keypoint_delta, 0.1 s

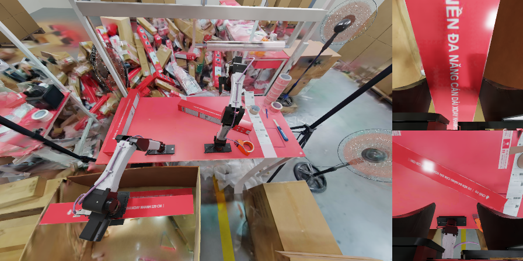R 232 578 704, -2 86 50, 100 1 3, 87. L -327 731 15, -32 95 -5, -6 3 100, 79. Camera 902, 3 83 55, 100 -3 0

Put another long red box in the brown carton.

R500500500 L500539491499495466493501548
